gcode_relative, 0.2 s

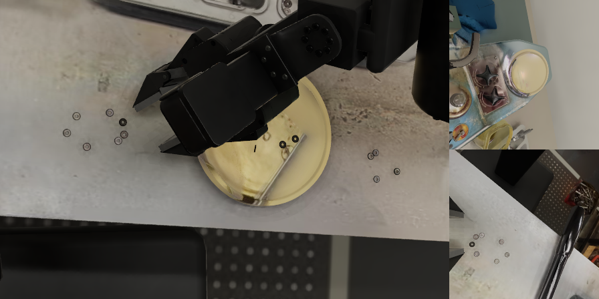R 230 2 33, -23 36 -90, 85 53 0, 34. L 258 428 308, 75 -33 -57, -41 -91 0, 107. Camera 145 210 699, 8 -37 -93, -3 -93 36

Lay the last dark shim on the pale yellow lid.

T1 G91 G1 X-2.6 Y24.9 Z-4.5 A0.4 B-0.1 C2.2 S35.8
